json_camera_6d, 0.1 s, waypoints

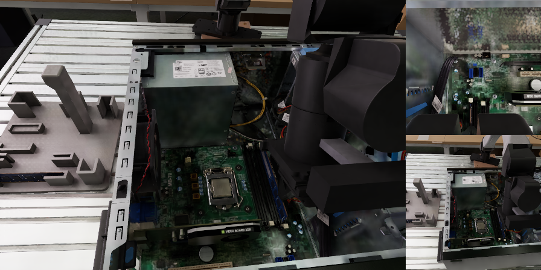R 116 82 347, 0 90 43, -99 5 -10, 0. Camera 388, 5 -61 -79
{"arm": {"position": [0.116, 0.082, 0.347], "rotation": [0.114, 0.424, -0.898, -0.993, 0.049, -0.103], "gripper": 0.000}}

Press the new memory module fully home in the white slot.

{"arm": {"position": [0.118, 0.089, 0.349], "rotation": [0.116, 0.414, -0.903, -0.993, 0.046, -0.106], "gripper": 0.000}}
